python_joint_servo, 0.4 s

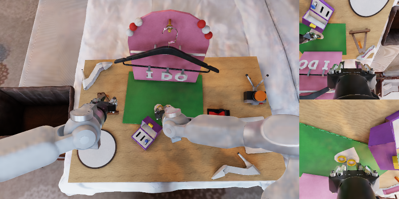R joints 33 75 -97 93 -49 3 -40, 559 51 99, 53 24 -81, -40 91 0, 31. L joints -62 -20 95 -131 44 -13 62, 491 252 316, 68 5 -73, -7 100 1, 39. Camera 167 26 1077, 40 8 -91, 14 -99 -2
right.servo_j([0.569, 1.307, -1.685, 1.620, -0.862, 0.060, -0.690])
right.gripper.move(0.031)
left.servo_j([-1.075, -0.350, 1.656, -2.287, 0.768, -0.228, 1.090])
left.gripper.move(0.039)

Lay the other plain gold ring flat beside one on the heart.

right.servo_j([0.531, 1.297, -1.653, 1.611, -0.897, 0.077, -0.705])
right.gripper.move(0.020)
left.gripper.move(0.038)
